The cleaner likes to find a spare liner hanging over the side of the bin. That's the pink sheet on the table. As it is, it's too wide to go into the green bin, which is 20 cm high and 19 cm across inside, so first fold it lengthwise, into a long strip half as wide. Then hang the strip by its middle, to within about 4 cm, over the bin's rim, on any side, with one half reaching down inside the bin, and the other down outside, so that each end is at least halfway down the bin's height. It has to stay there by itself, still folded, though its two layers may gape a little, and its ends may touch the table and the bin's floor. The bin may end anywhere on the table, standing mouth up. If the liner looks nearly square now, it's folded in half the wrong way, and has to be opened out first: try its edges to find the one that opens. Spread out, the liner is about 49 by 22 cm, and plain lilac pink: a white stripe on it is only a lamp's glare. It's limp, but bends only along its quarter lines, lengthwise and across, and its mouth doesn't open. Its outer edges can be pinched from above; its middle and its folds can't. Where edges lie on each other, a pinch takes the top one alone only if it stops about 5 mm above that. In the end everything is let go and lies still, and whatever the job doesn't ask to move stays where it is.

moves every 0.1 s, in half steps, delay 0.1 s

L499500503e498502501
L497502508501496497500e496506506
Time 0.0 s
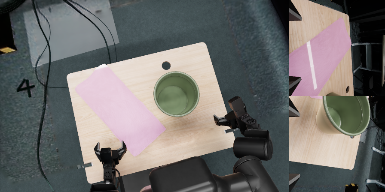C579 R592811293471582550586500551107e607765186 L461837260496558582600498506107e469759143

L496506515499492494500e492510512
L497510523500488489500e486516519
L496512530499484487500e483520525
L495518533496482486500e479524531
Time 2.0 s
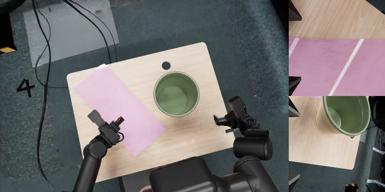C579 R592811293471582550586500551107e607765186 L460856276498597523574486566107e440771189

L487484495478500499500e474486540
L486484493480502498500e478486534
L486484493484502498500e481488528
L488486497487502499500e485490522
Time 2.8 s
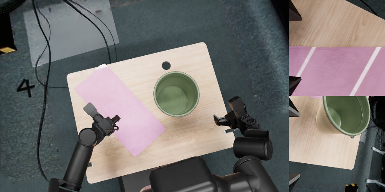C579 R592811293471582550586500551107e607765186 L456851274500600502574499567107e433767199

hold
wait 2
L500506500499500498460
L500510500499500498460
L500512500497502499460
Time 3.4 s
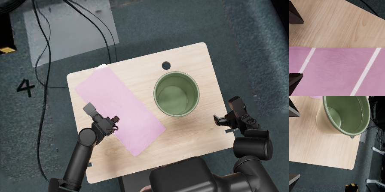C579 R592811293471582550586500551107e607765186 L456852274500600501574499568088e433767200

L503514501499502498460
L503512503500500500464
L502512499500500500477
L504512500500500500491
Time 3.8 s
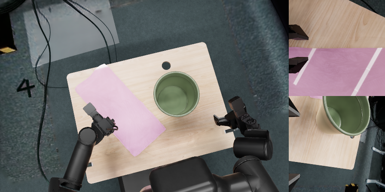C579 R592811293471582550586500551107e607765186 L456854274501600501574499567035e433767201

L503512501
L505512502e498496510
L501512502e495496509
L497512499
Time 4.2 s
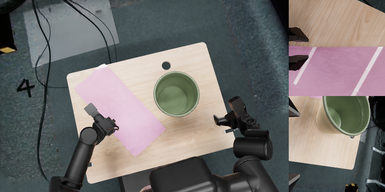C579 R592811293471582550586500551107e607765186 L457856274501600501574499567030e434768202

L498512501
L503508501
L503508501
L503512501
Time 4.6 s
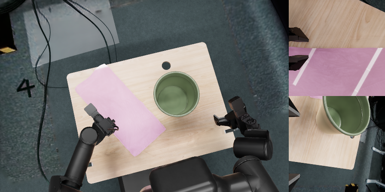C579 R592811293471582550586500551107e607765186 L456858274500600500574499567030e434768202

L503514501
L503508501
L503508501
L503512501
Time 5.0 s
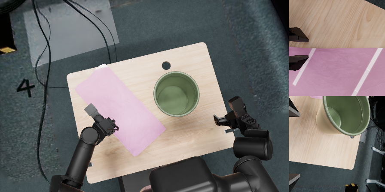C579 R592811293471582550586500551107e607765186 L456860274500600500574499567030e434768203

L504514500
L504508500
L503508501
L503510501
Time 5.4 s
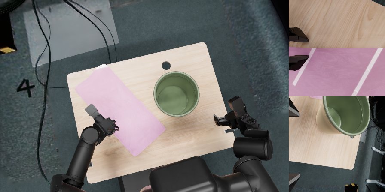C579 R592811293471582550586500551107e607765186 L456862274500600501574499568030e435768204

L504512500
L504508500
L500500500
L500500500
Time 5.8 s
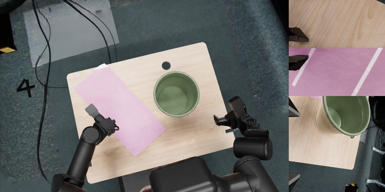C579 R592811293471582550586500551107e607765186 L456863274500600501574499568030e435768204

hold
hold
L502502499500500500470
L502502499500500500470
L499502498500500500482
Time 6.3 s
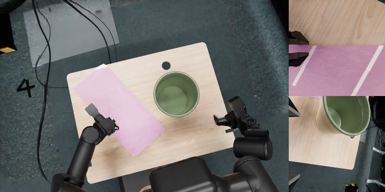C579 R592811293471582550586500551107e607765186 L456863275501600501574499567013e435768204

L501502497500500500492
L501502497500500500492
L501502497500500500492
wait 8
L474490490
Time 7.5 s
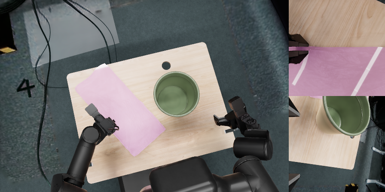C579 R592811293471582550586500551107e607765186 L456863275501600501574499567009e435768204

L447478484
L434472487
L482438514
L523408534
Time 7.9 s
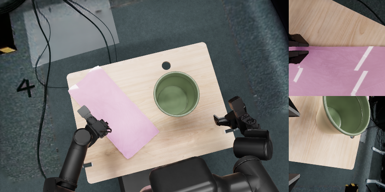C579 R592811293471582550586500551107e607765186 L448858272500600500574500567009e430765202

L553402558
L559412566
L564438566
L557462560
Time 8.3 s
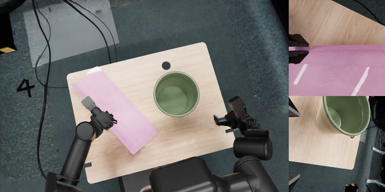C579 R592811293471582550586500551107e607765186 L457842281500600500574500567009e431765205

L553476551e515498555
L537484536e500490541
L534498538
L543510544
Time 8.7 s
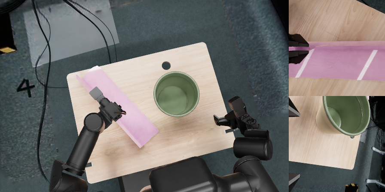C579 R592811293471582550586500551107e607765186 L466838290500600501574499568009e435766215

L557512552
L537506536e519492544
L531520532e516490543
L531536537
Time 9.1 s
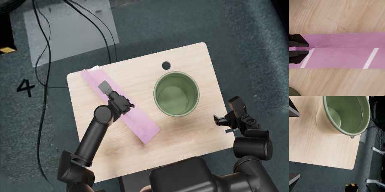C579 R592811293471582550586500551107e607765186 L475841298501600501574499568009e442766223

L543540538
L530528529
L517528519
L513532514
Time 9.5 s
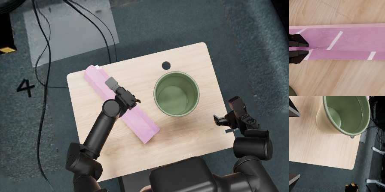C579 R592811293471582550586500551107e607765186 L481848304501600501574499568009e449766231

L514528512e516490528
L509522511e511488526
L505518511
L508514508
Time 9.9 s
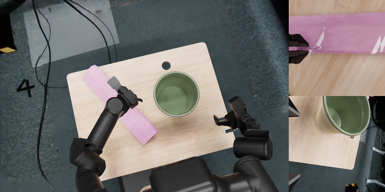C579 R592811293471582550586500551107e607765186 L483854305501600501574499567009e452764236

L508510508
L506508508
L506508508
L505508507
